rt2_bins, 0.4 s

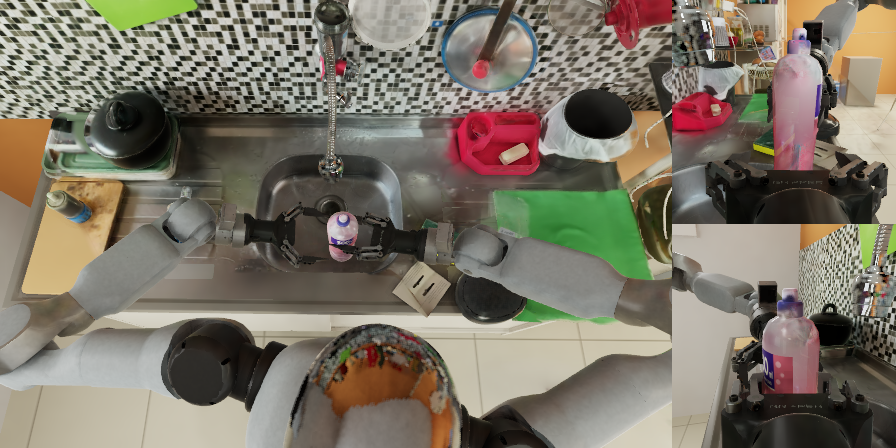R 312 128 293, -9 98 -17, 100 9 0, 57. L 309 144 255, 29 -92 -26, -95 -30 0, 101. Camera 26 38 1139, 34 11 -94, 30 -95 0

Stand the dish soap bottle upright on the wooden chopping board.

0 128 128 128 128 128 128 168 135 103 121 128 129 129 110
